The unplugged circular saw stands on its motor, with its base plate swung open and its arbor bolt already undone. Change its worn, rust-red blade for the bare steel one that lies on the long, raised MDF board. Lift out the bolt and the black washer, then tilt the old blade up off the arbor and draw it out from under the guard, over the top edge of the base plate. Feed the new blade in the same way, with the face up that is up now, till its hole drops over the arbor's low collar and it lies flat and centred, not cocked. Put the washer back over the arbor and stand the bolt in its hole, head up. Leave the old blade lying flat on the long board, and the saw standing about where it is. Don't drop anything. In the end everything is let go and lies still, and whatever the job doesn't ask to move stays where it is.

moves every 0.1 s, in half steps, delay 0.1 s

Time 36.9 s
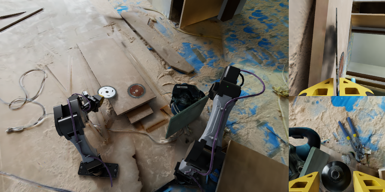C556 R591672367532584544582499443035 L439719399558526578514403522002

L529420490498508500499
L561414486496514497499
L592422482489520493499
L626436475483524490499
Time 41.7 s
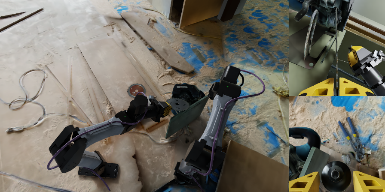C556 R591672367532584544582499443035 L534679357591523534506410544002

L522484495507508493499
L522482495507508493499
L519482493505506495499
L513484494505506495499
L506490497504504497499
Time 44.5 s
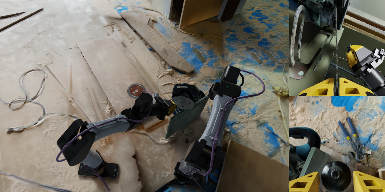C556 R591672367532584544582499443035 L540679359593520531506409541002

L505508522
L505510522
L505510522
L505512524
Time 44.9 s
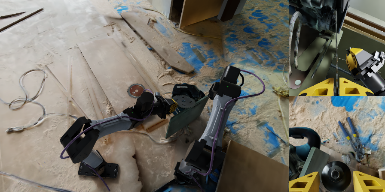C556 R591672367532584544582499443035 L542680361593519532505409541002

L507512523
L507512523
L507512523
L507512523
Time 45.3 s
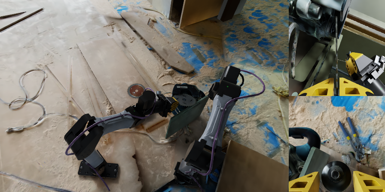C556 R591672367532584544582499443035 L544681365593519533505409541002

L507514523
L507514525
L510516529
L510516529
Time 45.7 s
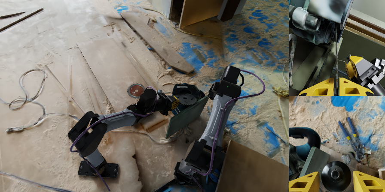C556 R591672367532584544582499443035 L545682367593519532505409541002

L510516529
L508516527
L507516525504496501499
L504516516512496500499
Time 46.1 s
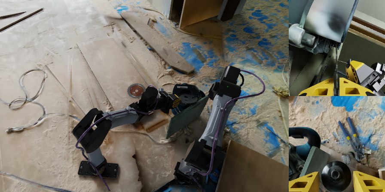C556 R591672367532584544582499443035 L547684371593519531505409541002

L503516508520496501499
L503520506530494500499
L499524508540494501499
L499526506549492502499
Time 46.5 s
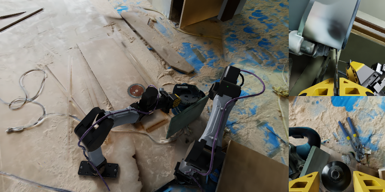C556 R591672367532584544582499443035 L548684372594517531504408538002

L499526504551490503499
L496522499540490501499
L494516499532490500499
L494514499520492499499
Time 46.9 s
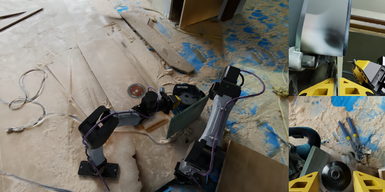C556 R591672367532584544582499443035 L548687372593511534504402519002

L494516499510492501499
L492516499504492501499
L492516499502492502499
L492516499502492502499
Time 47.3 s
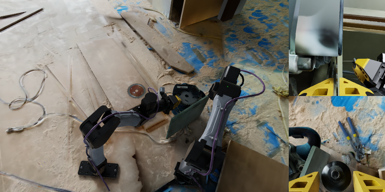C556 R591672367532584544582499443035 L549687372593508535504401512002

L492516499502494502499
L494514499500494502499
L494512501
L498508500
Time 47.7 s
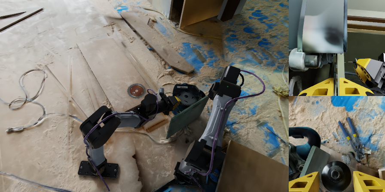C556 R591672367532584544582499443035 L548688372592507537504401510002

L498504500
hold
hold
hold
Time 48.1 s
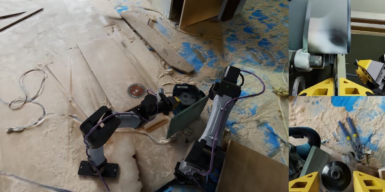C556 R591672367532584544582499443035 L548688372592508539504401510002

L498504502500500500509
L495504507
L499504504502500500500
L500504500504500499500
L501506496
L501504494
L498502498
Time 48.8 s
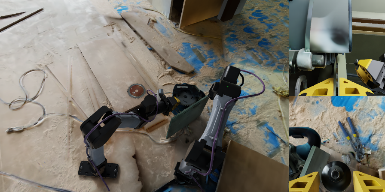C556 R591672367532584544582499443035 L547689372592507539504401509002

L494502503
L491502505
L491502505
L496502499
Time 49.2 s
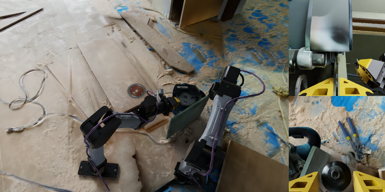C556 R591672367532584544582499443035 L547689372592507539504400509002

L499502494
L501502496
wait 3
L500502500500500500514
L500502500500500500506
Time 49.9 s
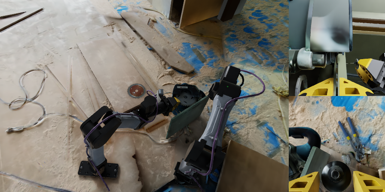C556 R591672367532584544582499443035 L547689371592507539503400509002

L500504500
L500508500
L500510500
L500510500
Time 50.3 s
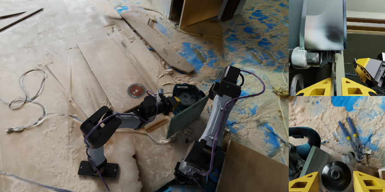C556 R591672367532584544582499443035 L547688371592505539502400507006

L500510500
L498508500497502504500
L496508501495502507500
L492506499493502511500
L487504496492502515500
L485496494492502517505
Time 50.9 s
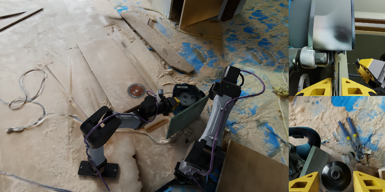C556 R591672367532584544582499443035 L547690371592508539505401509006

L481488494492502519505
L479482495489502524509
L478480499485502526506
L472474502482502531511
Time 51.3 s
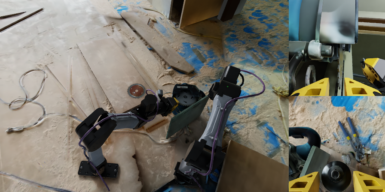C556 R591672367532584544582499443035 L546690370591517538514402512015

L468468500480502533508
L469468496480504529508
L473470491483504524500
L476484489486504516500
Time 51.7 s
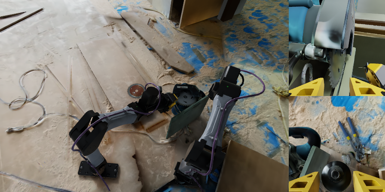C556 R591672367532584544582499443035 L543687372587533538527406519026

L482488488489504511500
L485482490493504505500
L489468493
L494460497
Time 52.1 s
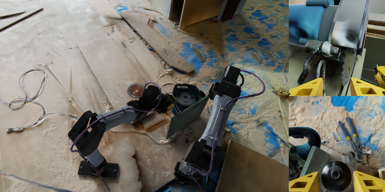C556 R591672367532584544582499443035 L541691370584542535535410525027

L494454497501504494500
L496456499503504494500
L497470496503502496500
L499490496
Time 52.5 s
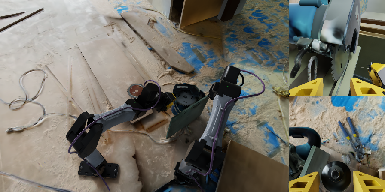C556 R591672367532584544582499443035 L540685370585540535533409524027

L500506498
L500510498
L502508500
L502506500
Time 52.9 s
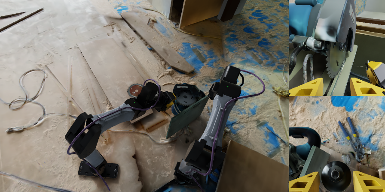C556 R591672367532584544582499443035 L540684370585539534533408523027

L502506500
L502506500
L502506500
L500506500
L500506500
L500506500
R487502508502492498500 L487498496
R472504514504484497500 L475488491
R447506525508472497500 L450476490498496500500
R426506534509460495500 L425466494498494500500
R435494529511464494500 L431472497498494500500
R441484528515466492500 L431486509496490503500
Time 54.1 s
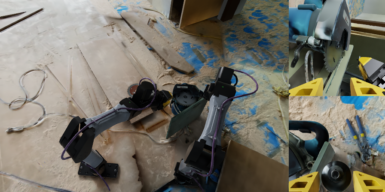C556 R586676370528585546587498450035 L535681370585538536532408523027

R447484527515468492500 L432502519495488505500
R437488528515464492500 L419510531493482505500
R449488523513470494500 L434508523494486503500
R452490518511474494500 L436502520496486503500
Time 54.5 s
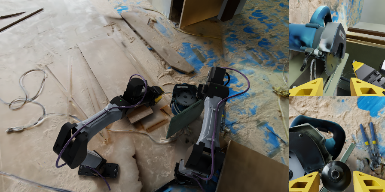C556 R577676374521582553594499466035 L523677375581538545529408526027

R452492516511478494500 L435498525496486503500
R444496517511476494500 L422498532494482503500
R453496514512480496500 L433500525496484501500
R459496509512486496500 L436496522496486501500
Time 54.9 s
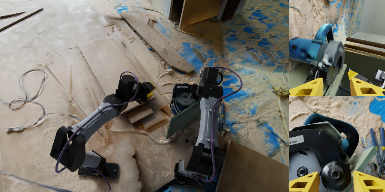C556 R570678377516581556597498475035 L512675382576539553527408529027

R461498507512490496500 L435494525496486501500
R456502506510492497500 L429496529496482501500
R464500505510496497500 L437492524496484501500
R476498505510502499500 L450486517500488498500
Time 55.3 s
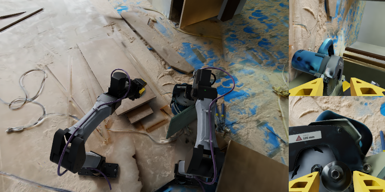C556 R564680378512581558598499482035 L503675387571540559524409532027

R486498502510504497500 L459484513500492498500
R490496501510506497500 L465482513502494498500
R492494499509506495500 L473482510502494498500
R494490501509506495500 L479480507
